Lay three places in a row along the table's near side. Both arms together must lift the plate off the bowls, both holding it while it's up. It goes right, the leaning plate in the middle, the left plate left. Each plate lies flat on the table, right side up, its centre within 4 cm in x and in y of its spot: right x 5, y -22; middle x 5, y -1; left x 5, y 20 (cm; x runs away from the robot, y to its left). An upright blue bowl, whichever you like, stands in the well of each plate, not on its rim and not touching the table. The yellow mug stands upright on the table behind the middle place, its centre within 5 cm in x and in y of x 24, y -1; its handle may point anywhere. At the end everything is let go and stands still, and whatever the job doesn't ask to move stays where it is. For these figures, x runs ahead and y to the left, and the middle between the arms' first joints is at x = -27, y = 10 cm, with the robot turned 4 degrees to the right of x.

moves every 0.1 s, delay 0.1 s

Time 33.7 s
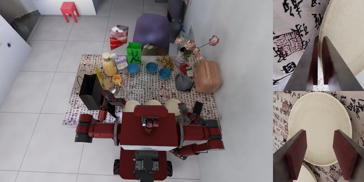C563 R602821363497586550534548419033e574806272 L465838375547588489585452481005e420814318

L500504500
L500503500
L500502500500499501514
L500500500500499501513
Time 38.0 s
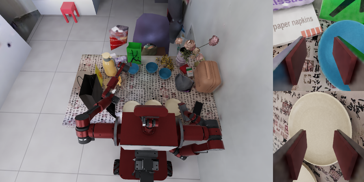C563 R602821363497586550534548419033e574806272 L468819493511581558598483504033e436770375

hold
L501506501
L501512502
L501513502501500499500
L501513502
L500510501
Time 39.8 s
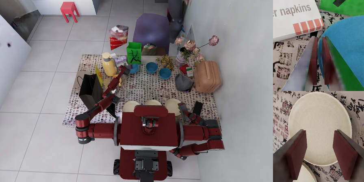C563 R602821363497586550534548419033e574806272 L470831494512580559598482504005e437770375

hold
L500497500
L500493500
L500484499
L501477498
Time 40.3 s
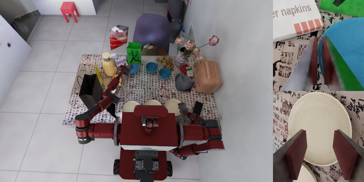C563 R602821363497586550534548419033e574806272 L470828493512580558598483503005e437771375

L501470492500503500496
L502464486500507500496
L503465475500508499496
L505467465499508499496
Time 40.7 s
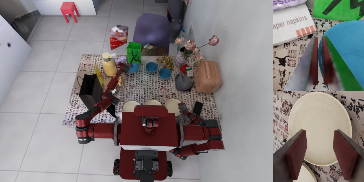C563 R602821363497586550534548419033e574806272 L471813487517580558598482495005e435775373

L505469462499508500496
L505469463500508500496
L505469464500508500496
L506468463500508500496
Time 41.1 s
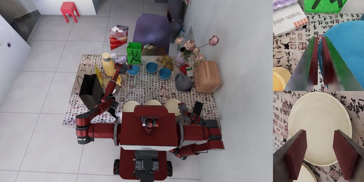C563 R602821363497586550534548419033e574806272 L473797468525581554597483481005e433781368

L505474468500508500496
L504481474500508500496
L502490487500504500496
L500498498
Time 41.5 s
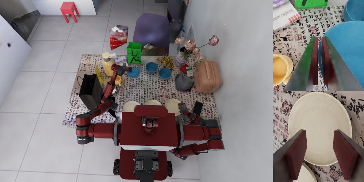C563 R602821363497586550534548419033e574806272 L474790459530581551595483472005e432783367

hold
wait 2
L500504498501501499496
L501508495502503499496
L501511493502503500496
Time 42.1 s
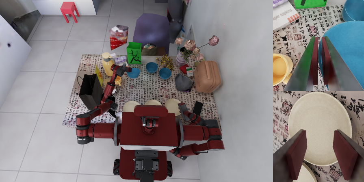C563 R602821363497586550534548419033e574806272 L474793458531580552594483470005e431786365

L501512493502503500496
L501512493503504499496
L501509495502502499496
L501509494501502500496
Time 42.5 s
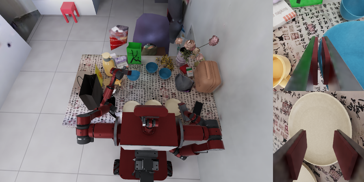C563 R602821363497586550534548419033e574806272 L475797456534578553592483466005e429790361

L501510492502503500496
L501511491503503500496
L501511491503504499496
L501512491502504499496
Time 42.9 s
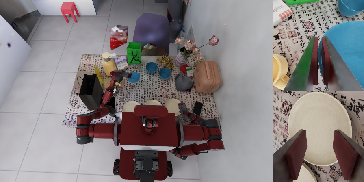C563 R602821363497586550534548419033e574806272 L476801452537575554590484460004e427795356

L501511491502503500496
L501510490502503500496
L501510490502503499496
L501510490503503499496
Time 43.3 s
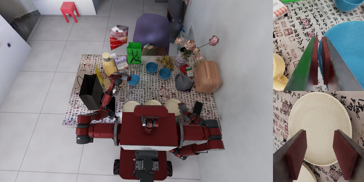C563 R602821363497586550534548419033e574806272 L476805448541573555588485455004e424799350

L501510490503503500496
L501507493502503500496
L501506492502503499496
L501507489502503499496
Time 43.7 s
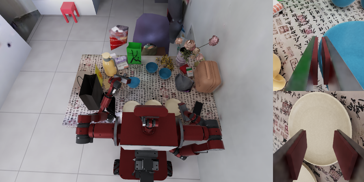C563 R602821363497586550534548419033e574806272 L476808445544570556586486450004e422803345

L501509488502503500496
L501508488502503500496
L501508488502503499496
L501506491502502499496
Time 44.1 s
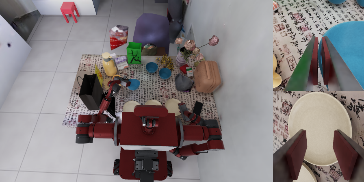C563 R602821363497586550534548419033e574806272 L477811439547568556583487446004e419806339

L501505491502503500496
L501506488502503500496
L500506487502503500496
L501505487502504500496
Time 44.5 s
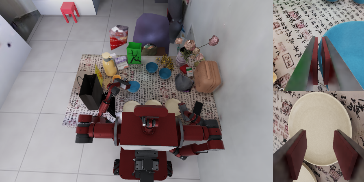C563 R602821363497586550534548419033e574806272 L477814434550566556580489441004e416810333

L501505487503503499496
L501504490502502499496
L501504489501503500496
L501502487502503500496
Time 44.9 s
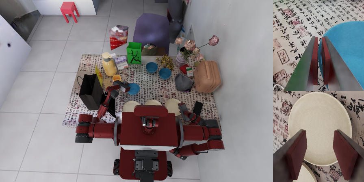C563 R602821363497586550534548419033e574806272 L477815430553564556578490438004e413812328

L501503486503503499496
L501503486503503499496
L501504486502503500496
L501503489502503500496
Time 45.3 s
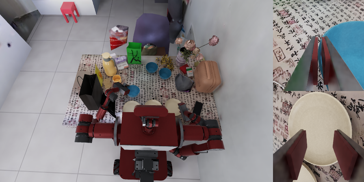C563 R602821363497586550534548419033e574806272 L478816423556561556574492433004e410813321

L500502489502503499496
L501501487502503499496
L501501486502503500496
L501501486502503500496
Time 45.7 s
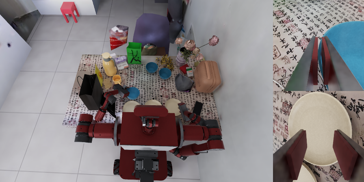C563 R602821363497586550534548419033e574806272 L478817419559559555571493430004e407814317

L501501486502503499496
L501501487502503499496
L501500487502503500496
L501500486502503500496
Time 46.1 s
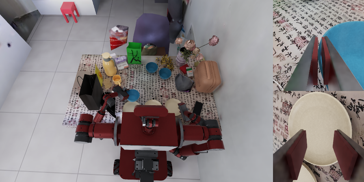C563 R602821363497586550534548419033e574806272 L478817413562557554568495427004e404815312

L501500486502503500496
L501500486502503499496
L501500486503503499496
L500500487502503500496
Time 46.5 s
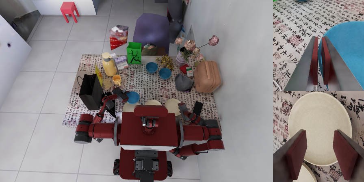C563 R602821363497586550534548419033e574806272 L479816407565554553564497423004e401816306

L500501487502503500496
L501501486503503499496
L501501485502503499496
L501501486502503500496
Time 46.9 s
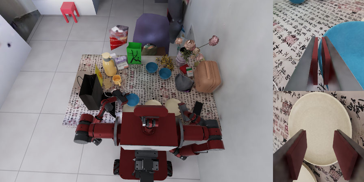C563 R602821363497586550534548419033e574806272 L479817401568552552561500421004e397816301

L501501487502503500496
L501501488502502500496
L500501492
L500502493501502499496
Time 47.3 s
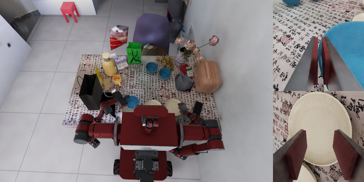C563 R602821363497586550534548419033e574806272 L479817395570550551558502418004e394815296

L501502492
L500502492501502500496
L501502492
L501502493501501500496
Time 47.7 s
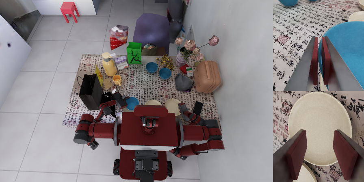C563 R602821363497586550534548419033e574806272 L479818392572549550555503417004e392815293

L500502494501502500497
L500501495e491497496
L500501495501501499496
L500501496
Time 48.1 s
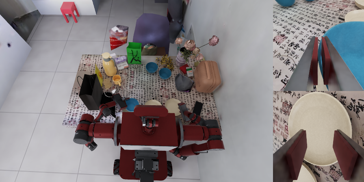C563 R602821363497586550534548419033e574806272 L480818390573548549554504416004e390814291

L500501496501501500496
L501501497
L500501497
L500500497
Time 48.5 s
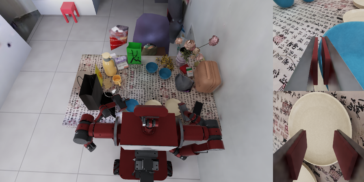C563 R602821363497586550534548419033e574806272 L480819389573547549553505415004e388814290

L501500497
L500500497501501500497
L500500497e492497500
L500500498
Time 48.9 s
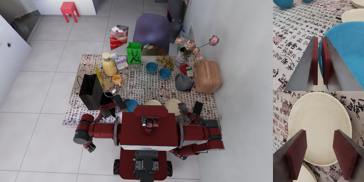C563 R602821363497586550534548419033e574806272 L480819387574547548552505415004e388813289

L500500497500501500497
L500500497
L500500497501501500497
L501500497
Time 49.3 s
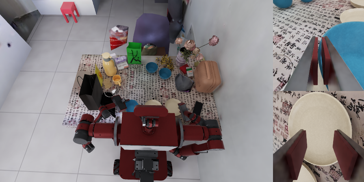C563 R602821363497586550534548419033e574806272 L480819386574547548551506414004e386813289

L500500497
hold
hold
hold
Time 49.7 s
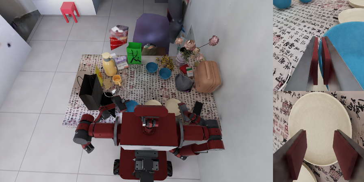C563 R602821363497586550534548419033e574806272 L480819386575546547551505414004e385812288

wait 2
L502506501499500497497
L503512502497500495497
L502514502496500496497
L501509502497500497497
L500506501
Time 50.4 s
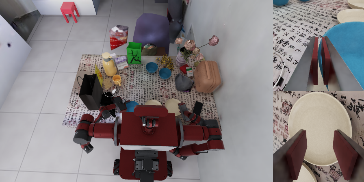C563 R602821363497586550534548419033e574806272 L481824386578544545551498414004e383812288

L500505501
L500504500
L500503500
L500502500500500500521
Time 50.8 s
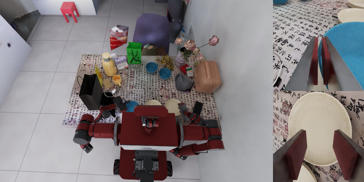C563 R602821363497586550534548419033e574806272 L481825386578544545551499414012e383812288

L500501500500500500521
L500500500500500500505
hold
hold
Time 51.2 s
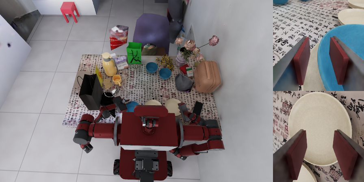C563 R602821363497586550534548419033e574806272 L481825386578544545551498414025e383812288

hold
L500495500
L500490500
L500480500500500500509
L500472500500500500509
L495472510
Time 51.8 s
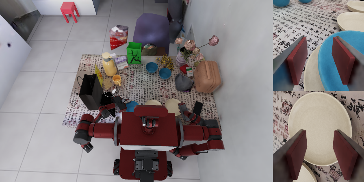C563 R602821363497586550534548419033e574806272 L481816387578544545551498414033e382811293

L490474519e485494531
L488474521e482491534
L488474521
L494485512
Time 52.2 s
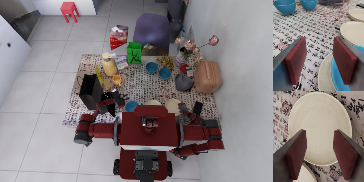C563 R602821363497586550534548419033e574806272 L477806394578544545551498414033e379810301

L499496503
hold
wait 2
R499501503e500501504
R498503513500498500500e501503511
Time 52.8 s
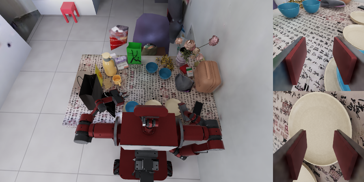C563 R602822363497587550534548419033e575807274 L476805396578543546551499414033e378809305

R497507524501495499500e504505519
R495508536502492498500e506506525
R493510546503490497500e508507533
R492510556504489496500e510506538
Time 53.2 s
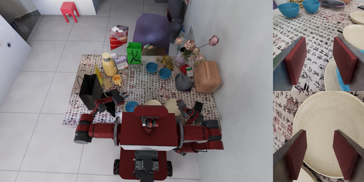C563 R599826378493585551544549425033e577808284 L476805396578543546551499414033e378809305

R491508563504488495500e512505546
R489506568504486494500e513503551
R489504572504485493500e514499555
R490500574504486491500e515495557
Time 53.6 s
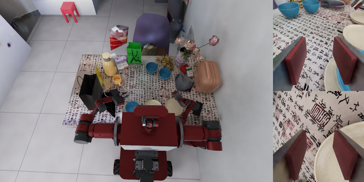C563 R595829411490583554566547441033e584809307 L476805396578543546551499414033e378809305

R490497574504486490500e515491558
R492494573504486490500e515487557
R494491570504486489500e515483556
R497488565504487488500e514480552
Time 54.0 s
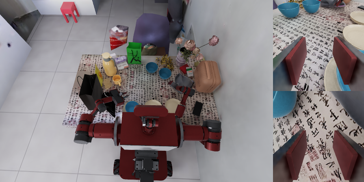C563 R592827442491582557584537460033e590803330 L476805396578543546551499414033e378809305

R500486560503489489500e513477549
R502485554502490489500e513476544
R503485546502491490500e512477538
R505486539502493491500e510479530
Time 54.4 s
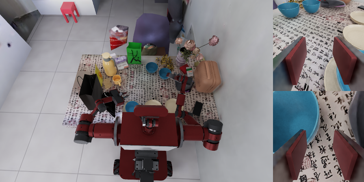C563 R593822463496581558594523474033e596794347 L476805396578543546551499414033e378809305

R506488530502495493500e508482524
R504491521501496495500e506487517
R503494513501498497500e503492510
R501497505e501497503
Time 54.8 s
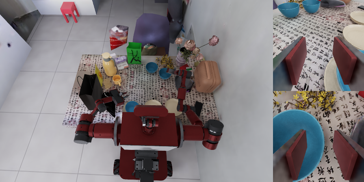C563 R594818472498581559596517479033e598789354 L476805396578543546551499414033e378809305

hold
hold
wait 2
R501506501
R502512501
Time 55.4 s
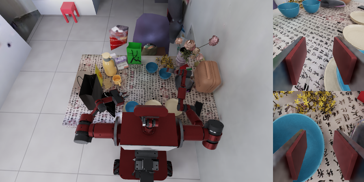C563 R595819472499580560596517479033e598789355 L476805396578543546551499414033e378809305

R502513501
R502514501
R501512501
R499512500
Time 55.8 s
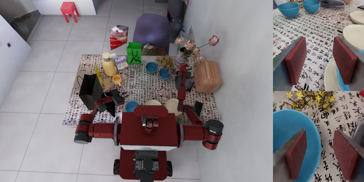C563 R595825472499580559596517479033e599790354 L476805396578543546551499414033e378809305

R498513500
R498512500
R498509500500500501491
R498509501500500501491
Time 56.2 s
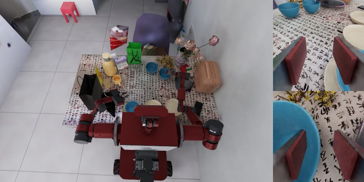C563 R595829473498580560596517480026e599791353 L476805396578543546551499414033e378809305

R499507500
R500504500
R500502500500500500475
R500500500500500500475
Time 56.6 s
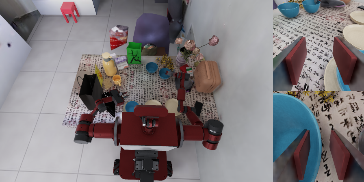C563 R594832473498580559596517480005e599791352 L476805396578543546551499414033e378809305

R500500500500500500495
R500500500500500500495
R500500500500500500495
R500496500
R500493500
R500485500
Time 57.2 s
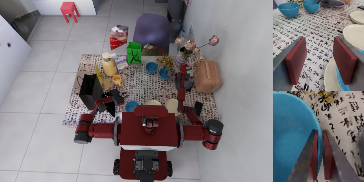C563 R594831472498581559596517479005e599791353 L476805396578543546551499414033e378809305

R499477499
R495469493500494500495
R492464487500489500495
R491471482500488500495
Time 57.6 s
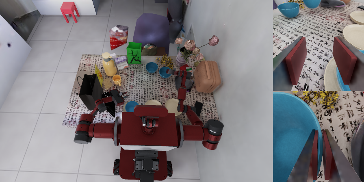C563 R592817468492581558598517490005e599790353 L476805396578543546551499414033e378809305

R490480478500487499495
R494490487500493500495
R498498497
R500500500
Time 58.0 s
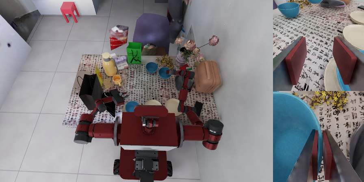C563 R590812464487581558599516499005e600791353 L476805396578543546551499414033e378809305

hold
R498499498500499500495e502502498
R494498490502496500495e508508493
R487497479504491499495e515517484
R478499465504486499495e522522477
